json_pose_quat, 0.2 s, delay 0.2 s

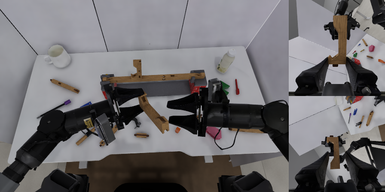R 163 -40 401, 14 97 -22, -43 -14 -89, 46. L 201 44 388, 35 -94 -4, -42 -12 -90, 48. Camera -5 23 834, 44 2 -90, 1 -100 -2
{"right": {"position": [0.163, -0.040, 0.401], "rotation": [0.618, -0.751, 0.214, 0.085], "gripper": 0.046}, "left": {"position": [0.201, 0.044, 0.388], "rotation": [0.034, 0.283, -0.662, 0.694], "gripper": 0.048}}

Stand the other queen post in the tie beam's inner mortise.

{"right": {"position": [0.167, -0.029, 0.402], "rotation": [0.623, -0.745, 0.214, 0.105]}, "left": {"rotation": [0.035, 0.283, -0.661, 0.694], "gripper": 0.004}}
